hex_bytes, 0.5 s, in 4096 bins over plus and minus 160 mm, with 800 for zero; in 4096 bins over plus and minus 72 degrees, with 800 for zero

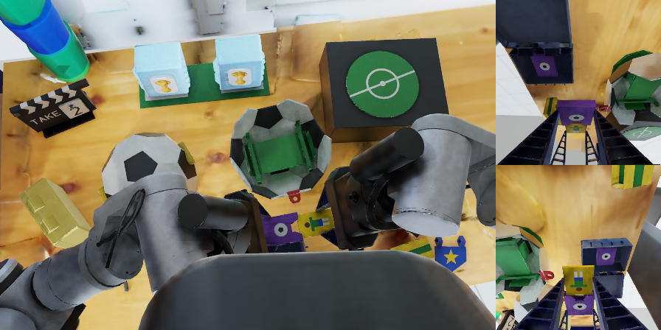R 126 735 100, -20 98 -3, 18 0 -98, 39. L 34 736 82, 39 92 9, -21 0 98, 47. Camera 888, 0 97 26, 100 0 0

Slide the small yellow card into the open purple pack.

7817FA819800800800FFF800800800800800800FA3
